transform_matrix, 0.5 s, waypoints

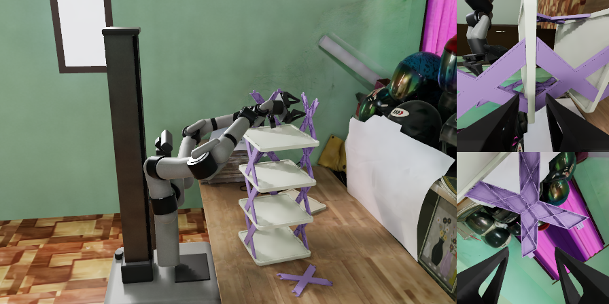R 574 -18 652, 97 24 -10, -14 80 58, 66. L 471 206 524, 16 -97 -19, -3 19 -98, 38. Base. Camera 72 -1648 1079, 12 93 -34, 99 -13 0
right matrix: -0.221 -0.138 0.965 0.574 0.550 0.799 0.241 -0.018 -0.805 0.585 -0.101 0.652; gripper: 0.066
left matrix: -0.986 -0.035 0.164 0.471 -0.168 0.188 -0.968 0.206 0.003 -0.982 -0.191 0.524; gripper: 0.038
base: 0.000 0.000 0.000

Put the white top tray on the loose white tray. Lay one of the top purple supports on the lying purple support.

right matrix: -0.227 -0.155 0.962 0.625 0.543 0.799 0.257 -0.009 -0.808 0.581 -0.097 0.651; gripper: 0.067
left matrix: -0.985 -0.030 0.170 0.478 -0.173 0.188 -0.967 0.161 -0.003 -0.982 -0.191 0.517
